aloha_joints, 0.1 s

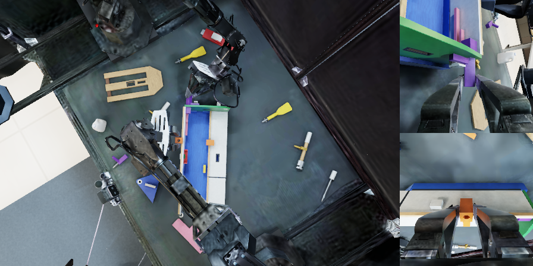R joints 11 45 -39 -16 99 -45, -39 26 87, 31 -22 -92, 56 83 -1, 18. L joints 41 27 20 -52 85 78, 71 129 78, -85 -21 -48, -53 33 78, 13. Camera -4 -55 863, 5 8 -100, 85 -52 0
[0.722, 0.469, 0.344, -0.911, 1.478, 1.356, 0.20, 0.186, 0.790, -0.684, -0.272, 1.725, -0.779, 0.28]

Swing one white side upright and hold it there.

[0.724, 0.468, 0.352, -0.928, 1.467, 1.359, 0.37, 0.180, 0.795, -0.684, -0.265, 1.712, -0.784, 0.62]
